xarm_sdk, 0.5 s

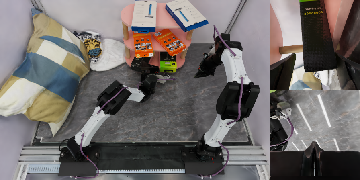R 366 -299 174, 27 29 -92, -37 -85 -38, 0. L 514 -27 62, 99 -3 -12, -12 1 -99, 78. Camera -175 -3 944, 51 3 -86, 0 -100 -3
right.set_servo_cartesian([366.1, -299.1, 174.3, -157.7, -6.8, -26.5])
right.set_gripper_position(0)
left.set_servo_cartesian([513.9, -27.2, 61.8, -96.9, 0.2, -91.9])
left.set_gripper_position(775)

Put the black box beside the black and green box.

right.set_servo_cartesian([366.1, -299.1, 174.3, -157.8, -6.9, -26.5])
left.set_servo_cartesian([481.4, -23.4, 62.7, -96.6, -0.5, -90.9])
left.set_gripper_position(772)
